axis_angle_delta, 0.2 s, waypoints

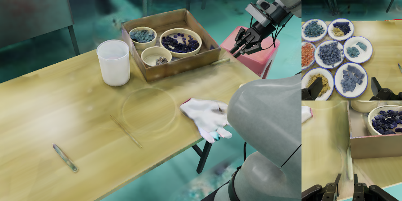R 459 -736 39, 18 66 -73, 97 -26 0, 25. L 348 361 404, 48 -2 -87, -1 -100 1, 88. Camera -43 -1 702, 54 -35 -76, -54 -84 1

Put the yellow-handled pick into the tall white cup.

right position: 0.3 1.1 -0.4; rotation: -0.55 0.78 0.28 0.7; gripper: 2.6
